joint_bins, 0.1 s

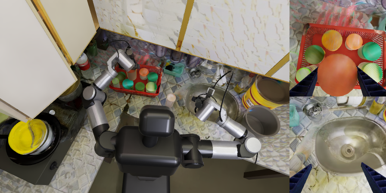R joints -3 -92 -24 -145 -65 90 -12, 358 -373 207, 63 -27 -73, -39 -92 0, 103. L joints -93 50 -45 -74 68 92 47, 572 150 257, 52 -5 -85, -2 -100 5, 75. Camera -193 20 1269, 47 1 -88, 5 -100 1

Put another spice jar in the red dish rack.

128 128 128 128 128 128 128 254 126 118 131 142 122 126 142 85
